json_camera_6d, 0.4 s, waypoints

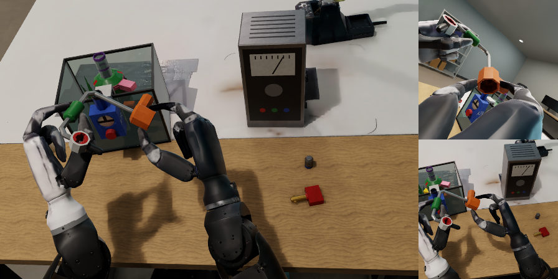R -94 -30 662, -90 -44 8, 44 -90 0, 30, tips -19 74 181, -21 129 190, -26 87 129, -44 91 126, -64 96 121. L -191 -40 615, 55 -84 0, -82 -54 -21, 17, tips 10 99 157, 9 149 162, 19 114 109, 37 109 105, 54 114 103. Camera 710, -14 -63 -76
{"right": {"position": [-0.094, -0.030, 0.662], "rotation": [-0.072, -0.032, -0.997, 0.439, -0.899, -0.003], "gripper": 0.030, "thumb": [-0.019, 0.074, 0.181], "index": [-0.021, 0.129, 0.190], "middle": [-0.026, 0.087, 0.129], "ring": [-0.044, 0.091, 0.126], "little": [-0.064, 0.096, 0.121]}, "left": {"position": [-0.191, -0.040, 0.615], "rotation": [-0.175, -0.113, 0.978, -0.819, -0.535, -0.208], "gripper": 0.017, "thumb": [0.010, 0.099, 0.157], "index": [0.009, 0.149, 0.162], "middle": [0.019, 0.114, 0.109], "ring": [0.037, 0.109, 0.105], "little": [0.054, 0.114, 0.103]}}

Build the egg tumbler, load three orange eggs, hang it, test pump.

{"right": {"position": [-0.108, -0.037, 0.660], "rotation": [-0.065, -0.022, -0.998, 0.434, -0.901, -0.008], "gripper": 0.000, "thumb": [-0.019, 0.074, 0.181], "index": [-0.021, 0.130, 0.190], "middle": [-0.026, 0.087, 0.129], "ring": [-0.044, 0.091, 0.126], "little": [-0.064, 0.096, 0.121]}, "left": {"position": [-0.188, -0.039, 0.616], "rotation": [-0.175, -0.110, 0.978, -0.815, -0.541, -0.206], "gripper": 0.000, "thumb": [0.010, 0.099, 0.157], "index": [0.009, 0.149, 0.162], "middle": [0.019, 0.114, 0.109], "ring": [0.036, 0.109, 0.105], "little": [0.054, 0.114, 0.103]}}
